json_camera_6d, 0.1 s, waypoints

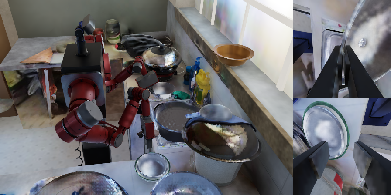R 10 249 1396, 7 96 26, -21 -24 95, 40. L 38 -43 1882, 32 74 59, 88 -46 9, 3. Camera 1134, 0 -83 -56
{"right": {"position": [0.010, 0.249, 1.396], "rotation": [-0.976, 0.120, -0.182, -0.206, -0.237, 0.949], "gripper": 0.040}, "left": {"position": [0.038, -0.043, 1.882], "rotation": [-0.343, -0.490, 0.801, 0.882, -0.462, 0.095], "gripper": 0.003}}

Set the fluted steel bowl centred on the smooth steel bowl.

{"right": {"position": [0.010, 0.249, 1.396], "rotation": [-0.975, 0.119, -0.186, -0.211, -0.241, 0.947], "gripper": 0.040}, "left": {"position": [0.072, 0.000, 1.798], "rotation": [0.355, -0.501, 0.789, 0.878, -0.112, -0.465], "gripper": 0.000}}
